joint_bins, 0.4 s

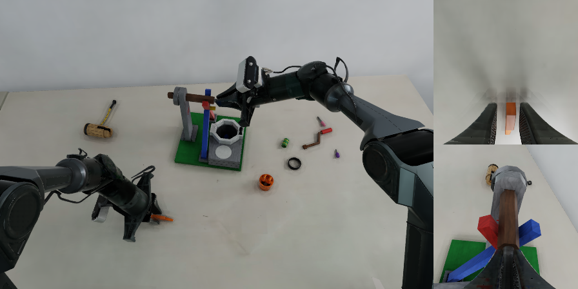R joints 14 130 -103 68 55 -106, 493 -12 183, 24 85 -47, 97 -20 14, 10. L joints -6 111 -47 -39 38 -59, 263 168 18, -6 -34 -94, 98 -18 0, 21. Camera -2 27 714, 56 -3 -83, -5 -100 0

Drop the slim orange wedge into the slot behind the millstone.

128 128 128 128 128 128 0 128 128 128 128 126 128 51
